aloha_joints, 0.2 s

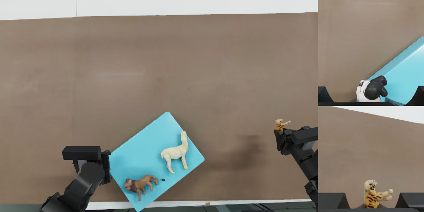R joints -2 85 58 -11 -7 -12, 410 -409 133, 79 9 -61, 18 -98 9, 23. L joints -36 95 87 -55 -17 -31, 316 211 168, 53 -3 -85, -2 -100 2, 46. Camera 409 8 865, 14 1 -99, -2 -100 -1
[-0.633, 1.658, 1.517, -0.953, -0.296, -0.542, 0.62, -0.031, 1.489, 1.019, -0.193, -0.117, -0.201, 0.31]

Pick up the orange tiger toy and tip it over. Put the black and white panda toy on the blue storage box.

[-0.718, 1.770, 1.612, -0.981, -0.306, -0.572, 0.03, 0.033, 1.392, 0.946, -0.132, -0.174, -0.310, 0.00]
